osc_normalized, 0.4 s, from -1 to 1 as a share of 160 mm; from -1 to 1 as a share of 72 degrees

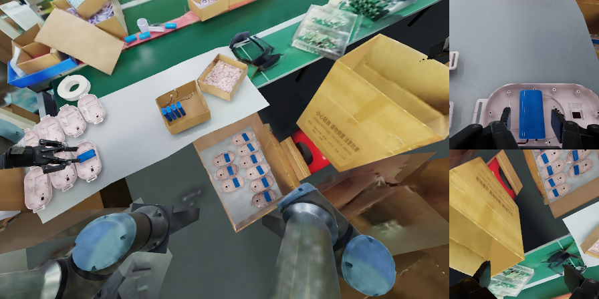R 374 -368 436, 49 0 -87, 2 100 1, 88. L 250 659 50, 31 -48 -82, -83 -55 0, 52. Camera 110 5 646, 32 5 -95, 7 -100 -3

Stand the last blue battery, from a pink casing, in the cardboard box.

[0.000, 0.000, 0.000, 0.000, 0.000, 0.000, -1.00, -0.003, -0.005, -0.122, 0.000, 0.000, 0.000, -0.19]
